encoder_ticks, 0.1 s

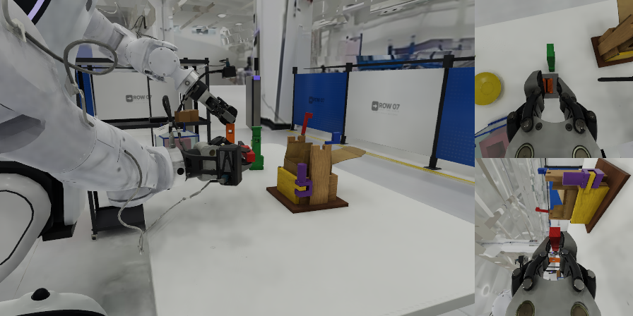R joints -73 -46 16 -99 22 -30 -56, 398 -146 113, 98 19 1, 2 -1 -100, 18. L joints 27 -40 -2 -117 14 53 -21, 463 129 158, 74 -22 -64, -26 -97 4, 22. Camera 161 -746 267, 33 91 -24, 94 -34 0
1219,1529,2228,927,2296,1704,1411,18,2353,1591,2028,712,2211,2652,1814,22

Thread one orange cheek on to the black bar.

1219,1529,2228,927,2296,1704,1411,0,2390,1585,2001,723,2246,2643,1797,21
